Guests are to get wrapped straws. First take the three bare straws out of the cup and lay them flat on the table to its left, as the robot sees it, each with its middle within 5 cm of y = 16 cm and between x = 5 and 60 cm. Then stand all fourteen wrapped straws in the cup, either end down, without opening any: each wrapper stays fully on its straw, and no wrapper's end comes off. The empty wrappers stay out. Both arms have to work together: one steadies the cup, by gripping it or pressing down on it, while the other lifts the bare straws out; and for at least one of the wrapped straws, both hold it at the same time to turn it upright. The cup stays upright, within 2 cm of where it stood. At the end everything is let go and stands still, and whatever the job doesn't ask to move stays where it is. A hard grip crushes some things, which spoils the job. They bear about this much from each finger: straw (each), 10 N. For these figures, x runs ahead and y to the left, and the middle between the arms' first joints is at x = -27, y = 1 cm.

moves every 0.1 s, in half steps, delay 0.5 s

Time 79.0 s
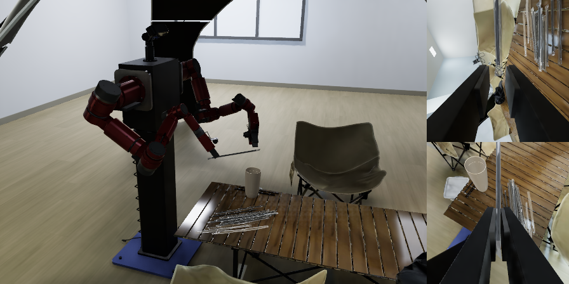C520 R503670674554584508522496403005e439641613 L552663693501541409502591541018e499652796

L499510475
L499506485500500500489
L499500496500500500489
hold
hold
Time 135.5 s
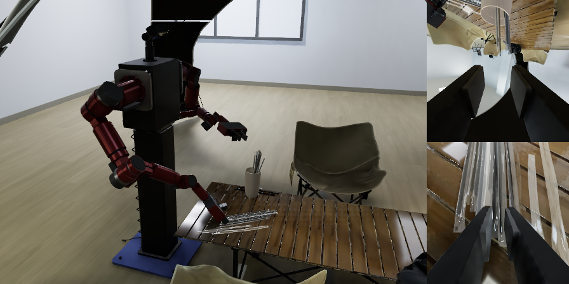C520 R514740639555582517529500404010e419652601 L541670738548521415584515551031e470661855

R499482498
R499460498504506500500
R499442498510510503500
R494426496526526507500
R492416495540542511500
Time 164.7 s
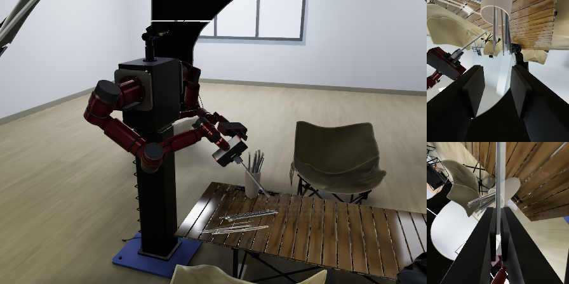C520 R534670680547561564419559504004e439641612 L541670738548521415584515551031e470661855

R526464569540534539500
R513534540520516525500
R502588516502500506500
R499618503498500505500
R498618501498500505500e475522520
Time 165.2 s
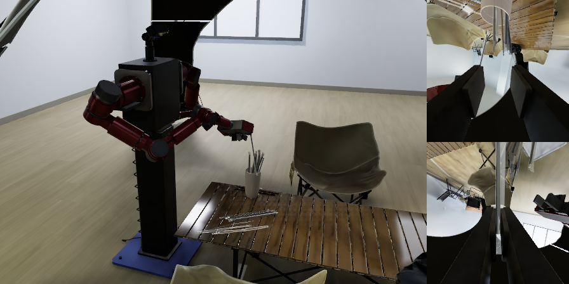C520 R547644700566544560430507571004e441643631 L541670738548521415584515551031e470661855

R496606501498500505500
R497594503
R498572501497500503500
R498554501
R501534502
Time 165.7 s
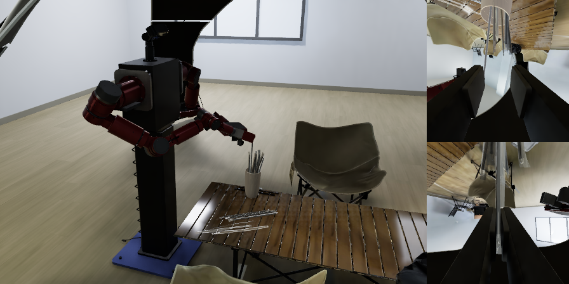C520 R549667704565547560433499574004e440644640 L541670738548521415584515551031e470661855

R498522501
R497510499501500502510
R497502499501500502510
R480492482
R463484464497498499500
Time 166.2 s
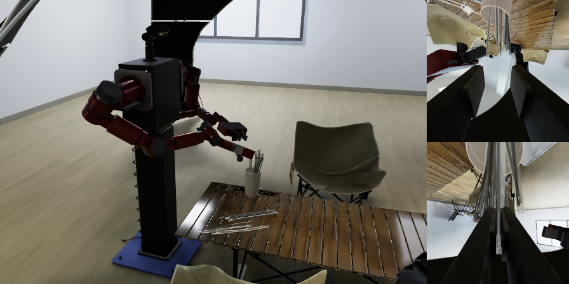C520 R548682704564549559433498574004e437646642 L541670738548521415584515551031e470661855

R451496448479490491500
R446502441464480483500
R442524434438468476500
R442538430418458468500
R443542432413452466500
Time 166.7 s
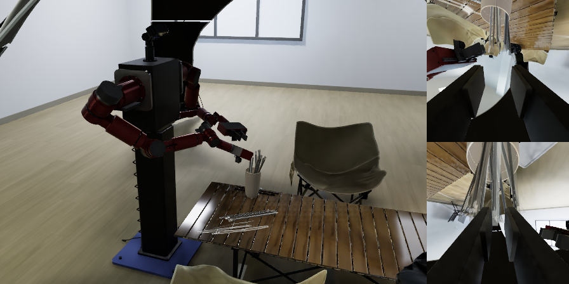C520 R544681701563550559432498574014e434649638 L541670738548521415584515551031e470661855

R444544429413448466500
R447550432418442468500
R452556434422438473500
R456562433426432478500
R461566435430428483500e492480439
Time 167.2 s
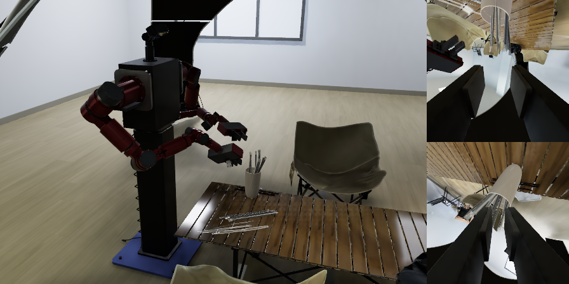C520 R529687684561566543421552531014e427654623 L541670738548521415584515551031e470661855

R466572431432424489500e504472447
R467578440434418494500
R473576438435418496500
R473576438433416497500
R478574446445432497500
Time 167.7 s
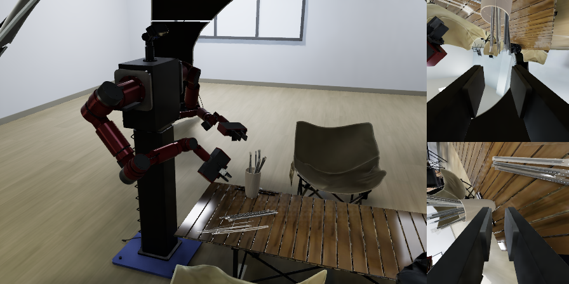C520 R516702668557577527448560439014e425650605 L541670738548521415584515551031e470661855

R483572459457448499500e510500511
R490548478477472500500e501510515
R497522499496494500500
R500510500
hold
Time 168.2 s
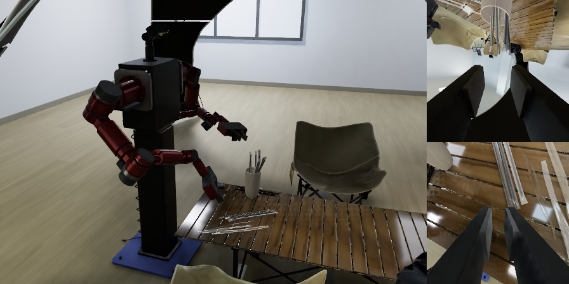C520 R507725652542590514521505402014e429642597 L541670738548521415584515551031e470661855

hold
hold
R507506502
R517510505
R534520511501500502500
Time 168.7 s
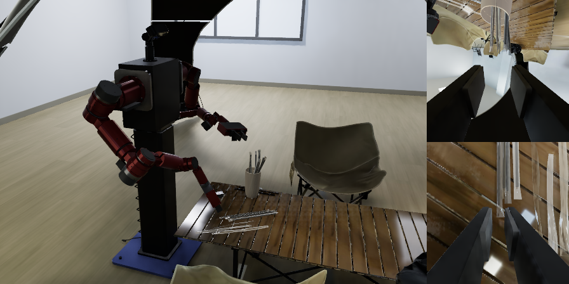C520 R506730651541590511528499404014e431643600 L541670738548521415584515551031e470661855

R548530514
R541530513
R528530511
R511520507
R501510504
R500506500
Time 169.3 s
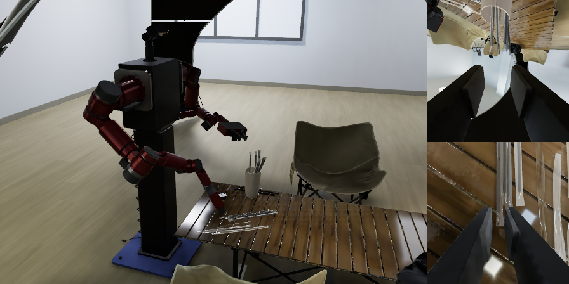C520 R513735652540591512528500404014e434643605 L541670738548521415584515551031e470661855

R500504500
R500502500500500500492
R500502500500500500492
hold
hold
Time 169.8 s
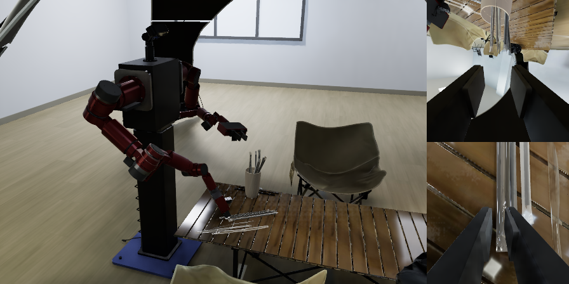C520 R516740653541591512528500404014e437643613 L541670738548521415584515551031e470661855

hold
hold
R500490500
R500482500
R499460498505506502500
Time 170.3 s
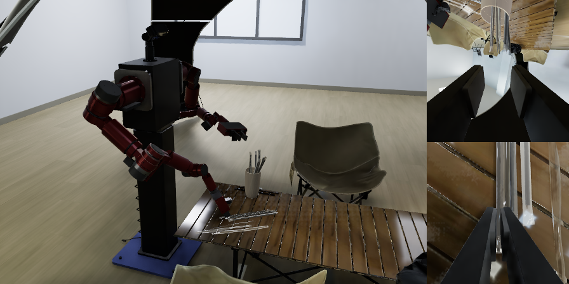C520 R516740654540591512528500404004e437642611 L541670738548521415584515551031e470661855

R499442498510512503500
R498424494525528506500e475498450
R492416495540542511500e462504444
R492436496535536508500
R496456495523524504500
R497480497510512503500
R499496496
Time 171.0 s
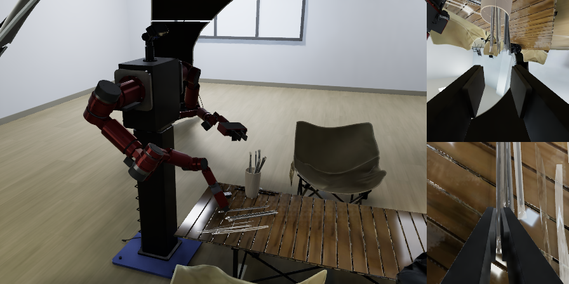C520 R515725654539590518513514402004e435641605 L541670738548521415584515551031e470661855

hold
hold
R505484509508508505500
R511468519517516511500
R525434540533534520500
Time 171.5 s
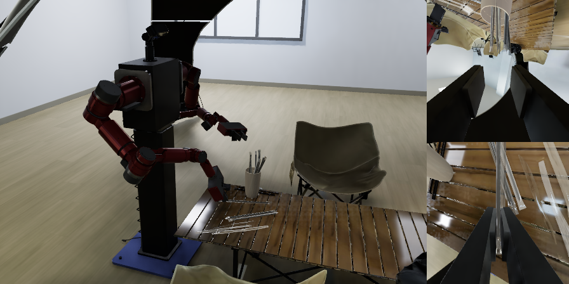C520 R514718653539589525498528404004e432641598 L541670738548521415584515551031e470661855

R533406556549550529500
R541388566554556531500e529492532
R543382570557560534500e525498538
R541380577562560535500
R541382570557558534500
R540384568556558535500
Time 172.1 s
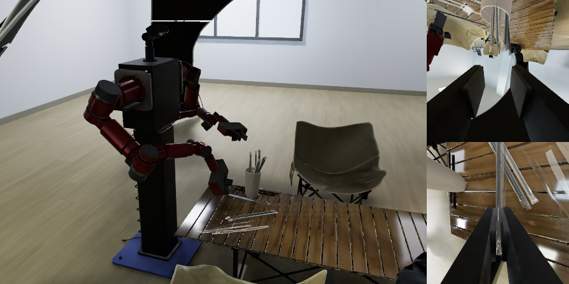C520 R517705661532587538468548418004e436638601 L541670738548521415584515551031e470661855

R541382570557560534500e511510543
R540384568557560534500e506518551
R538384575559558534500
R553394574555562533500
R563406573550564533500
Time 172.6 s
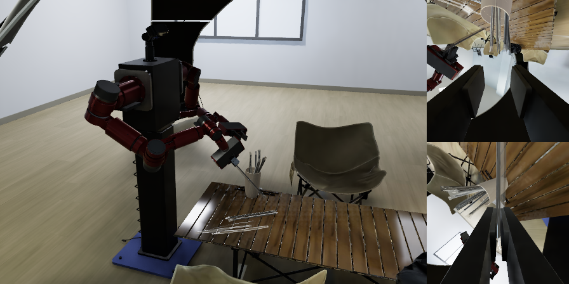C520 R530671681537567564415553493004e442637611 L541670738548521415584515551031e470661855

R558448564539554526500e513498593
R552486555529544521500e507496593
R526546537514522516500
R504590518501504508500
R501612504498502507500
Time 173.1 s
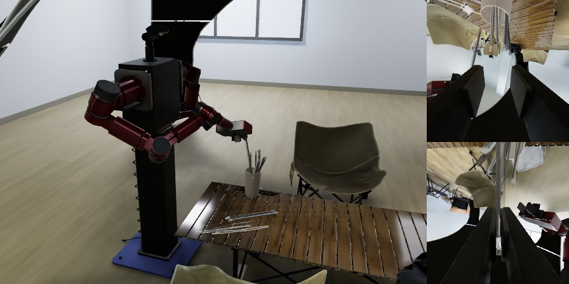C520 R543645697557549566420514559004e444638623 L541670738548521415584515551031e470661855

R500616504498500507500
R499604503498500505500
R499592503498500505500
R499570503
R499552503499500503500
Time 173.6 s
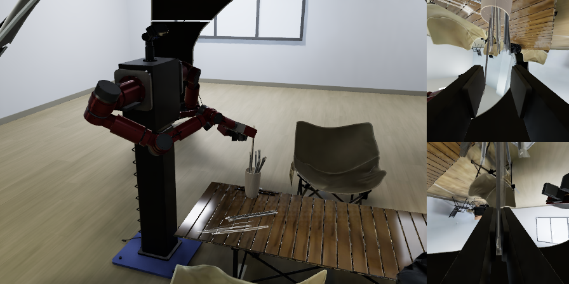C520 R550662704564549559433497574004e444640638 L541670738548521415584515551031e470661855

R498534501
R498520501
R498510501498500501510
R497502499498500501510
R481492484
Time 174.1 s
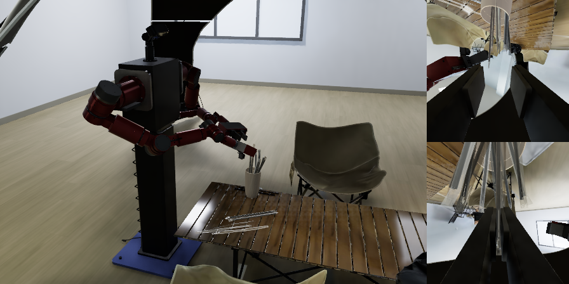C520 R551680705562552558433496574004e442642641 L541670738548521415584515551031e470661855

R466486466
R453496447489486493500
R445502437478470487500
R440518424461450476500
R437534417446434469500
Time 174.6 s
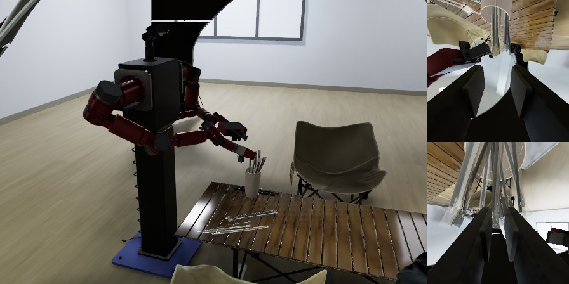C520 R549682704562553558433497574014e440643639 L541670738548521415584515551031e470661855

R439538410441428466500
R442536411441426462500
R442540411439424463500e491488446
R444544412438424465500e490490455
R458550422440424465500
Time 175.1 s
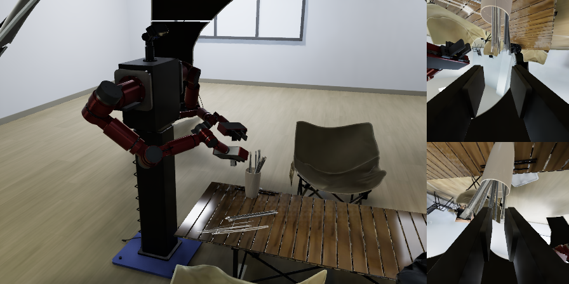C520 R530686686545563563411532532014e434648620 L541670738548521415584515551031e470661855

R468560424440426465500
R483570430438426465500
R492580433438424465500
R503586439441426466500
R510594441438426465500e488516513
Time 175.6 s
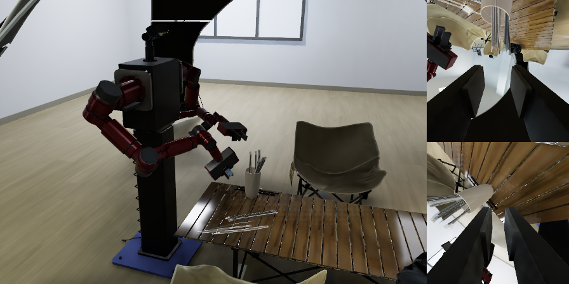C520 R516698664529583547439554442014e433644606 L541670738548521415584515551031e470661855

R506590453449440472500e485522518
R502586470463454480500
R500556483479476491500
R494524496496496501500
R500506500
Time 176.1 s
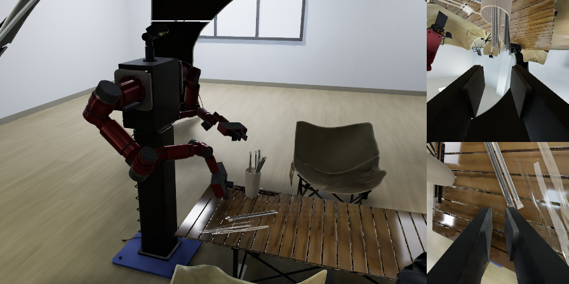C520 R517718648536591519507518402014e432643603 L541670738548521415584515551031e470661855

Re507494495
hold
hold
hold
hold
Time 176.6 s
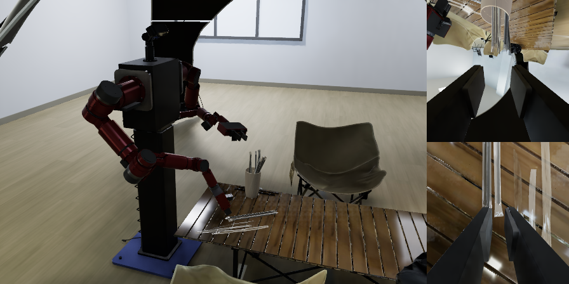C520 R517730644540591512527501404014e430646606 L541670738548521415584515551031e470661855

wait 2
R504504500
R510506503499500498500
R524512506500498494500
R533518509501498491500
R536524510500500494500e527490533
R536526512500500494500e532486541
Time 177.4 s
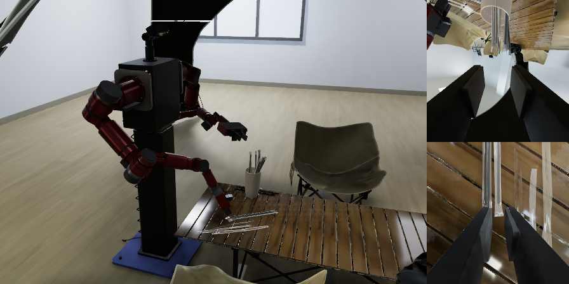C520 R517731644540591512527501404014e432646607 L541670738548521415584515551031e470661855

R529520504
R515522505
R508516504
R501510504
R499506503e512488493
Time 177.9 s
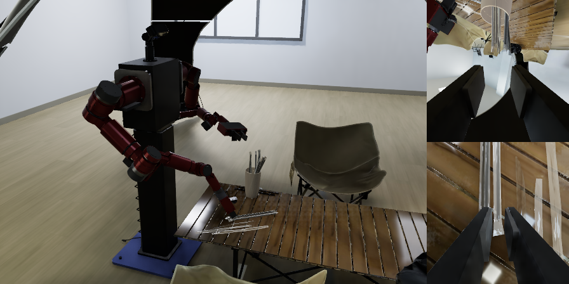C520 R526737646546588513528499404014e436645614 L541670738548521415584515551031e470661855

R500504504e515484488
R502500495497498499492
R500500500499500498492
hold
hold
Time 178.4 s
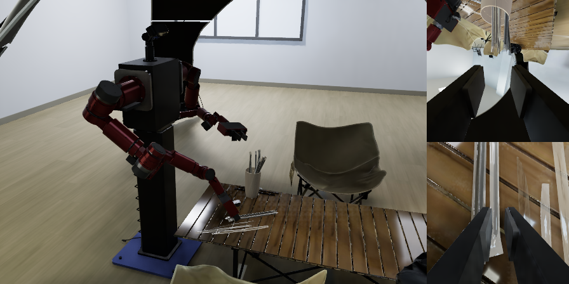C520 R527740647546588513528500404014e439644620 L541670738548521415584515551031e470661855

R500490500
R500482500
R499460498505504502500e504480454
R497442499510510503500e499476441
R496424495525526506500
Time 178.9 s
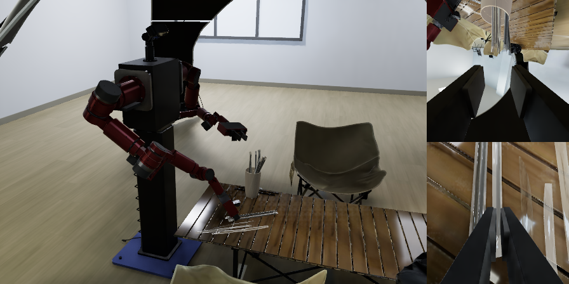C520 R528740647547587512528499404005e440642617 L541670738548521415584515551031e470661855

R490416495540542511500
R495436493532534507500
R498456494523522504500e478508474
R499480496511512502500e484510491
hold
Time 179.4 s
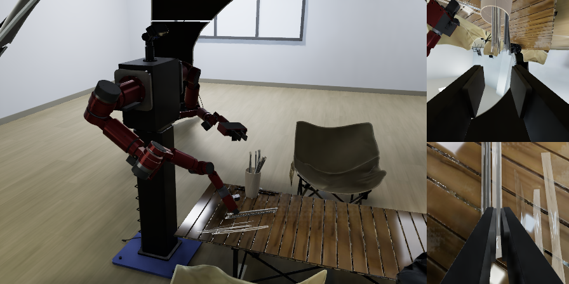C520 R526726648545587519513514402004e438639607 L541670738548521415584515551031e470661855

hold
hold
hold
R500484511510508505500
R499468522521514509500
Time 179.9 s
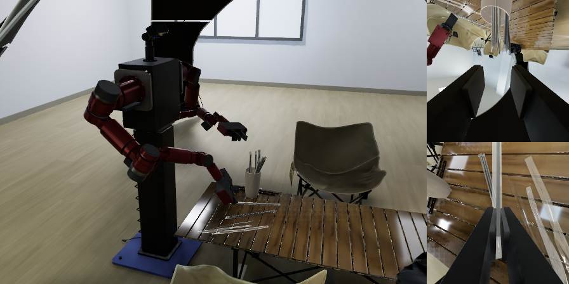C520 R525718647545586524498528404004e435638599 L541670738548521415584515551031e470661855

R505432543542532516500
R508402561560548523500
R509384571569552526500e491514503
R510382573572554529500e485526512
R508382580575556530500
R508380580574556528500
R509384576572554529500
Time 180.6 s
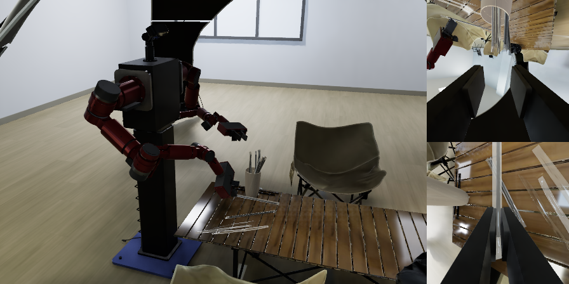C520 R525701658542580543466558426004e434639599 L541670738548521415584515551031e470661855

R507386576571554531500
R522394577564552534500e499538579
R536400581557550539500e520524608
R555406586551548545500
R569412588543544548500
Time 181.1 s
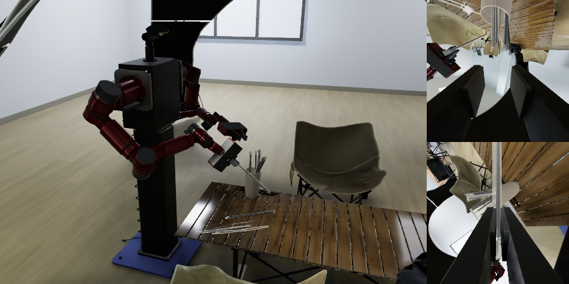C520 R528669678554553565425566507004e433644606 L541670738548521415584515551031e470661855

R566442576532536541500
R556474565523526534500
R533530537512514521500
R513572519503506509500
R502606506498504507500
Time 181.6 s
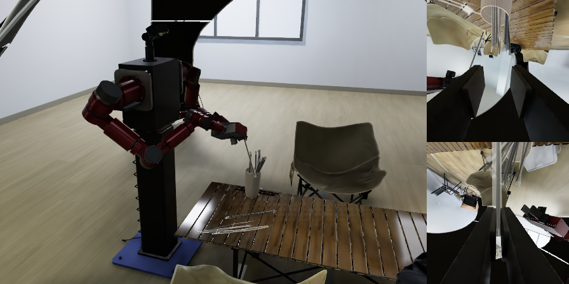C520 R541647695564548560425520564004e437646624 L541670738548521415584515551031e470661855

R499614503496500506500
R497608499498498505500
R498596501497500503500
R498574501
R496554501
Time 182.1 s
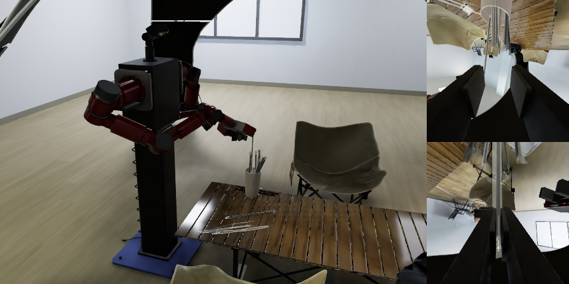C520 R549661704563553557433500574004e444640639 L541670738548521415584515551031e470661855

R498534501
R498522501
R498510501499500503510
R497504499499500503510
R481490484
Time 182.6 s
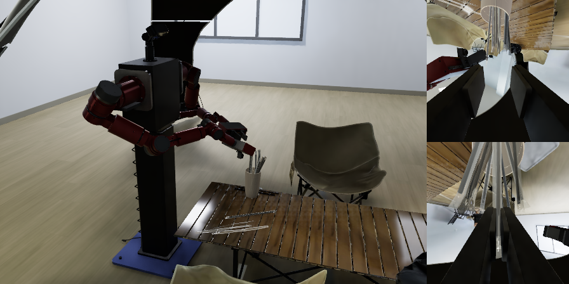C520 R549680704562555556433500574004e441643642 L541670738548521415584515551031e470661855

R464482466
R454496451482488492500
R448504440464478483500
R451522431442466475500
R455536429424454466500
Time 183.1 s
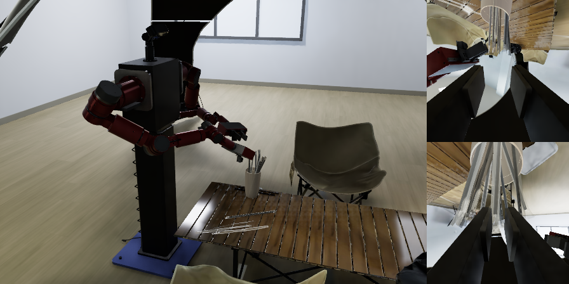C520 R547682703561557556433500574014e439644640 L541670738548521415584515551031e470661855

R456542427419448464500
R456546427417446465500
R459552430422440469500e476504441
R461558434426436474500e479498442
R467564433428430479500
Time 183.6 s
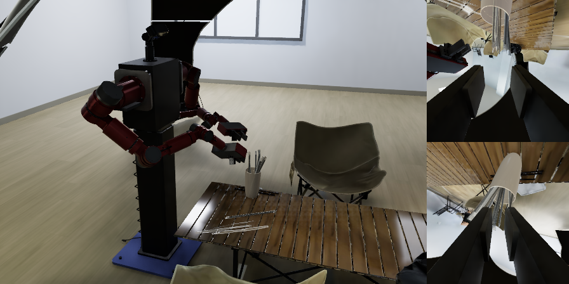C520 R534684687560567545421541545014e431651626 L541670738548521415584515551031e470661855

R471568434431426485500
R478570434432422489500
R479574437435418496500
R483574436435418498500e530464483
R485574435435418496500e525476499
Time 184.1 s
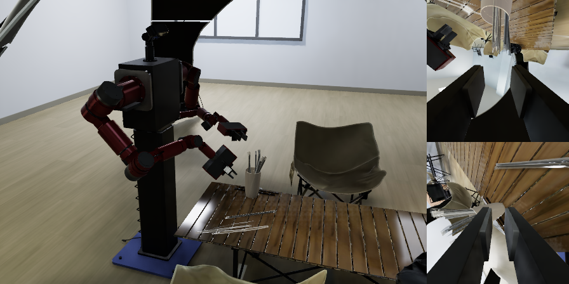C520 R523699670558576529438564455014e428649610 L541670738548521415584515551031e470661855

R485576452448432498500
R490570461460448500500
R495546481478472499500
R500520496496494500500e493516515
R500508500e491514510
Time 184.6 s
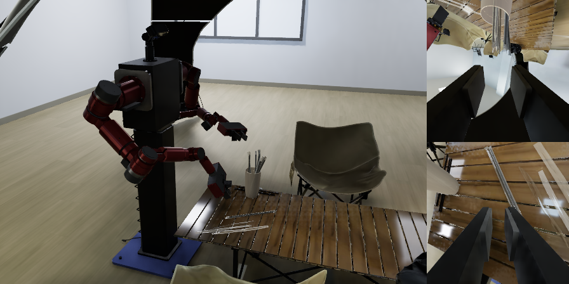C520 R516722653543589516511513401014e434641601 L541670738548521415584515551031e470661855

R500502504
hold
hold
hold
R505504502499500498507
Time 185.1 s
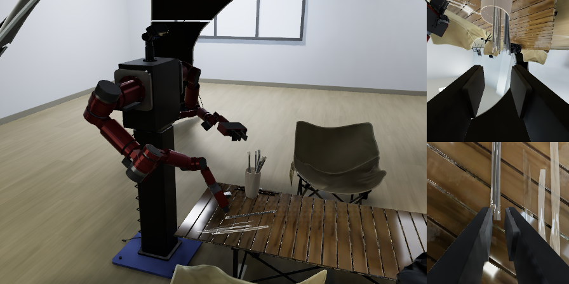C520 R515730649541591511528499404014e436640604 L541670738548521415584515551031e470661855

R510506503499500498507
R521514509500502496500
R533518514502502493500
R533524515502502495500
R536526517502500493500
R524524513
R514524508
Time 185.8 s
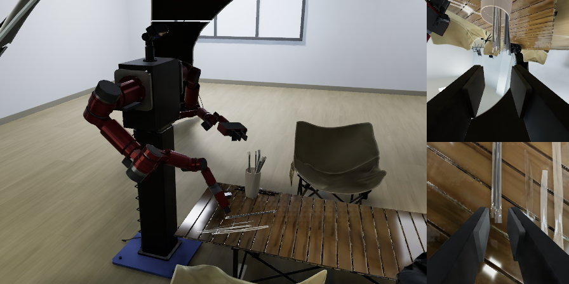C520 R519732650543589511527499404021e436642608 L541670738548521415584515551031e470661855

R506516504
R501510504
R500508500
R499504503
R499502503500500500488
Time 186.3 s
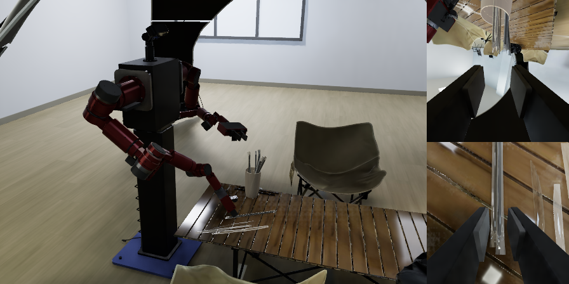C520 R525739653547588512527499404021e439643617 L541670738548521415584515551031e470661855

R500502500502502499488
hold
hold
hold
hold
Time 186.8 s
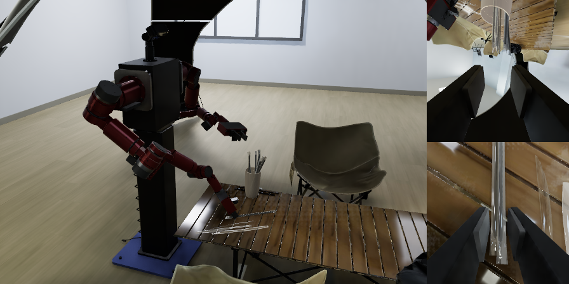C520 R526740653547587512527499404011e439644620 L541670738548521415584515551031e470661855

R500490500
R500480500
R499460498504504500500
R497442499510510503500
R497426497525526506500
R492416496540542509500e470502441
R493436494533534509500e470508458
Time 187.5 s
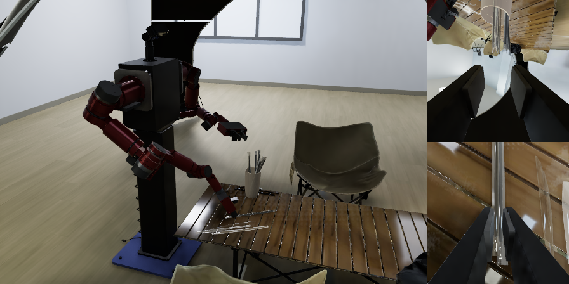C520 R525738653547587512526499403010e438643617 L541670738548521415584515551031e470661855

R495460498524522506500
R497478499511512502500
R500494500
hold
hold
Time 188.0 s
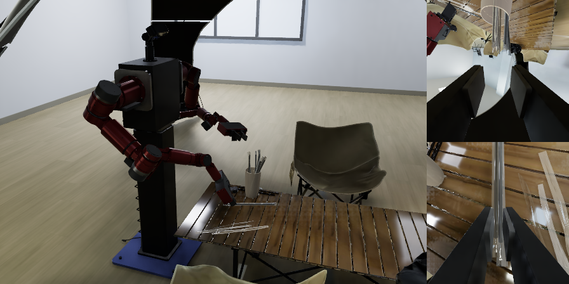C520 R523720653545587522500525403010e435642605 L541670738548521415584515551031e470661855

hold
R503484508510508505500
R506468515521516509500
R516428532540536522500
R522396547559552532500
R529378555565556532500
R528372558568560535500e511500519
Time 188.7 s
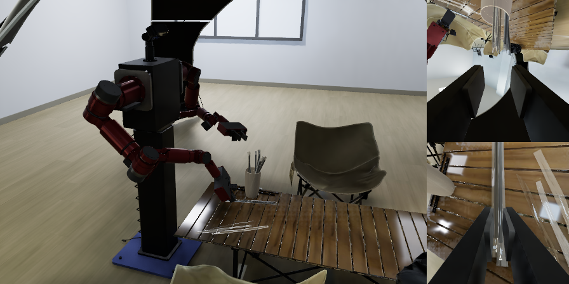C520 R523717653544586525493531405010e434641603 L541670738548521415584515551031e470661855

R530372557570560534500e505512526
R525374563573560537500
R524374559571560538500
R526374559571560536500
R531388565562558535500
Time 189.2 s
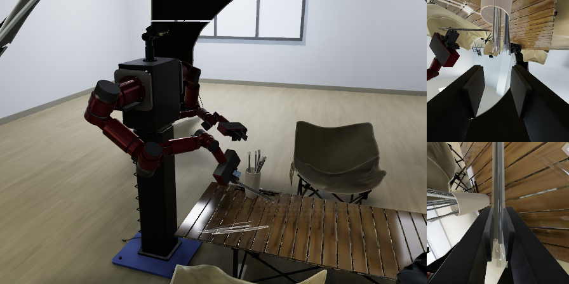C520 R529687667539576553437563455010e438638604 L541670738548521415584515551031e470661855

R536398574554556536500e514514574
R544412590545552535500e531500602
R549424605539550537500
R541462587526538529500
R529498573516524522500
